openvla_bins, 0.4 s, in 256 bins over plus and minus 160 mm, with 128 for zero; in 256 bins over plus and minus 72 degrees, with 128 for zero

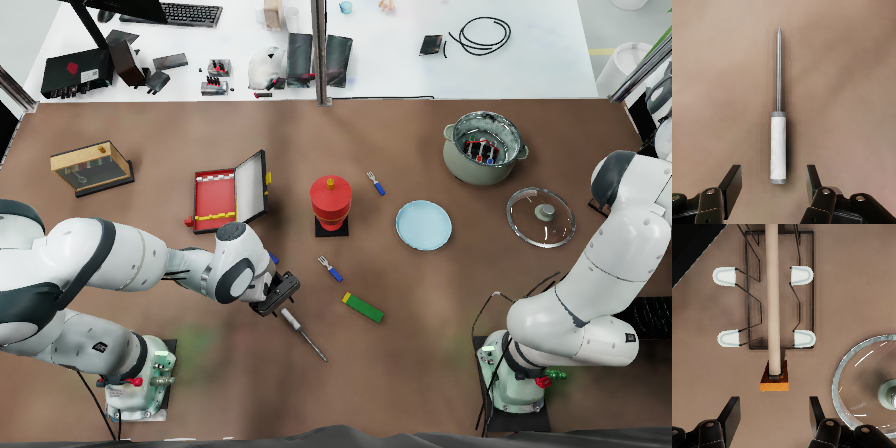R 924 -218 1183, 0 44 90, -70 64 -31, 60. L -155 239 1132, 23 64 73, -74 61 -30, 57. Camera 1208, 0 -44 -90

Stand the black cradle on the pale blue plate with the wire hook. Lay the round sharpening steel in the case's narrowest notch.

131 143 161 128 129 127 159 138 154 153 129 128 128 126
